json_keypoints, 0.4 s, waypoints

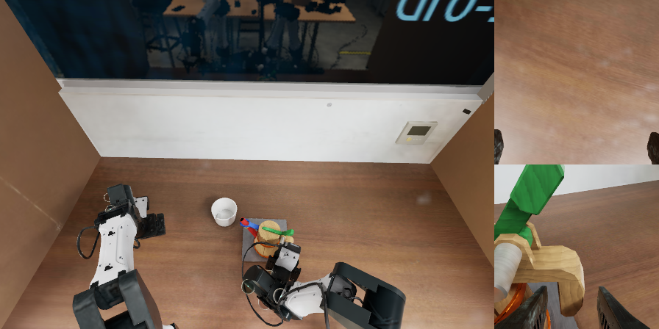R 297 -67 91, 91 -36 -20, -38 -93 -5, 32. L 315 402 143, 33 10 -94, 27 -96 0, 92. Camera -45 70 889, 66 1 -75, 3 -100 1
{"right": {"points": [187.6, -23.7, 115.0, 306.8, -42.8, 92.7, 287.3, -90.7, 89.9]}, "left": {"points": [275.6, 390.1, 255.5, 330.8, 347.7, 142.8, 300.1, 455.4, 142.9]}}

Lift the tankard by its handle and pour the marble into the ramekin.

{"right": {"points": [198.4, -28.9, 108.8, 317.2, -45.4, 82.2, 298.6, -94.6, 81.6]}, "left": {"points": [275.6, 390.0, 255.6, 331.0, 347.4, 142.9, 300.1, 455.8, 143.1]}}
